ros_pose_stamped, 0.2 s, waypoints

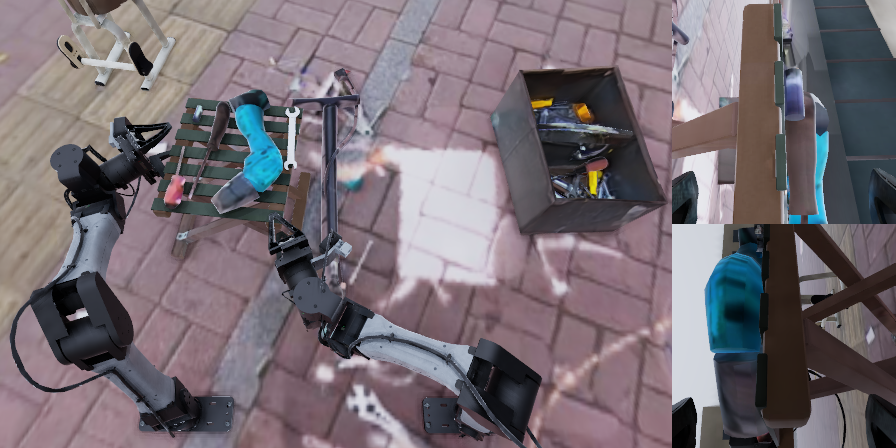R 322 89 285, 90 44 -1, -1 0 -100, 84. L 518 322 293, 61 -79 0, -1 0 100, 84. Camera 19 -25 992, 41 1 -91, 1 -100 -1
right_pose: {position: {x: 0.3220, y: 0.0891, z: 0.2850}, orientation: {x: -0.602, y: 0.378, z: -0.373, w: 0.597}}
right_gripper: {position: 0.0837}
left_pose: {position: {x: 0.5177, y: 0.3217, z: 0.2927}, orientation: {x: 0.669, y: 0.224, z: 0.233, w: 0.669}}
left_gripper: {position: 0.0838}

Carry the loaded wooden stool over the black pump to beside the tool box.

right_pose: {position: {x: 0.3314, y: 0.0940, z: 0.2839}, orientation: {x: -0.603, y: 0.372, z: -0.372, w: 0.600}}
right_gripper: {position: 0.0833}
left_pose: {position: {x: 0.5232, y: 0.3151, z: 0.2831}, orientation: {x: 0.665, y: 0.239, z: 0.234, w: 0.667}}
left_gripper: {position: 0.0836}
